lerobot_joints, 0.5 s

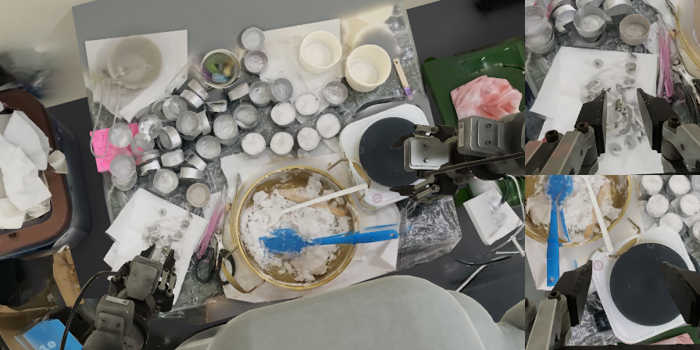R joints -65 -1 -7 127 34 -21 -27, 253 -195 148, 14 46 -88, 97 -24 3, 60. L joints 118 -67 -29 -125 -1 24 15, 218 164 53, 56 -31 -77, -47 -88 1, 25. Camera 113 32 1289, 15 -3 -99, -22 -98 0
{"right_j1.pos": -65.4, "right_j2.pos": -0.8, "right_j3.pos": -6.8, "right_j4.pos": 127.3, "right_j5.pos": 33.7, "right_j6.pos": -21.4, "right_j7.pos": -27.1, "right_grip.pos": 60, "left_j1.pos": 117.6, "left_j2.pos": -67.5, "left_j3.pos": -29.0, "left_j4.pos": -125.5, "left_j5.pos": -1.0, "left_j6.pos": 24.2, "left_j7.pos": 14.9, "left_grip.pos": 25}

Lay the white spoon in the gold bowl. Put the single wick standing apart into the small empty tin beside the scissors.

{"right_j1.pos": -65.4, "right_j2.pos": -0.8, "right_j3.pos": -6.8, "right_j4.pos": 127.3, "right_j5.pos": 33.7, "right_j6.pos": -21.4, "right_j7.pos": -27.0, "right_grip.pos": 60, "left_j1.pos": 115.1, "left_j2.pos": -68.1, "left_j3.pos": -27.4, "left_j4.pos": -121.7, "left_j5.pos": -0.3, "left_j6.pos": 22.6, "left_j7.pos": 14.5, "left_grip.pos": 22}
